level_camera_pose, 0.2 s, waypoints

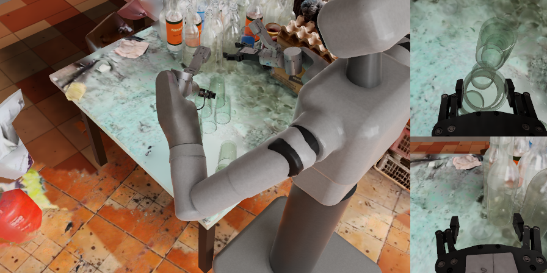R 117 980 1247, -76 28 59, 62 2 79, 70. L 7 956 994, 27 70 66, 93 -1 -38, 53. Camera 1176, 1 76 64, 100 -2 0
R529745562424528559562502579070 L502739499527570566593499462053

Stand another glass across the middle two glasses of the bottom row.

L501739500527570566593500462043
